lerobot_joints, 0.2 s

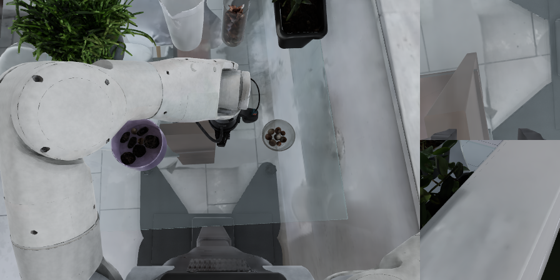R joints -13 -28 61 -45 10 37 80, 563 -500 409, 72 41 -56, 50 -87 1, 79. L joints 151 91 -129 -93 -88 34 -30, 361 -22 109, -6 -5 -100, -99 10 6, 31. Camera 157 12 855, 22 0 -97, 0 -100 0
{"right_j1.pos": -13.0, "right_j2.pos": -28.3, "right_j3.pos": 60.7, "right_j4.pos": -45.3, "right_j5.pos": 9.9, "right_j6.pos": 37.0, "right_j7.pos": 79.5, "right_grip.pos": 100, "left_j1.pos": 150.8, "left_j2.pos": 91.0, "left_j3.pos": -129.1, "left_j4.pos": -92.5, "left_j5.pos": -87.8, "left_j6.pos": 33.9, "left_j7.pos": -30.3, "left_grip.pos": 39}

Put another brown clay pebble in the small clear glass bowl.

{"right_j1.pos": -13.0, "right_j2.pos": -28.3, "right_j3.pos": 60.7, "right_j4.pos": -45.3, "right_j5.pos": 9.9, "right_j6.pos": 37.0, "right_j7.pos": 79.5, "right_grip.pos": 100, "left_j1.pos": 148.9, "left_j2.pos": 88.1, "left_j3.pos": -126.4, "left_j4.pos": -95.8, "left_j5.pos": -84.6, "left_j6.pos": 32.7, "left_j7.pos": -32.0, "left_grip.pos": 40}
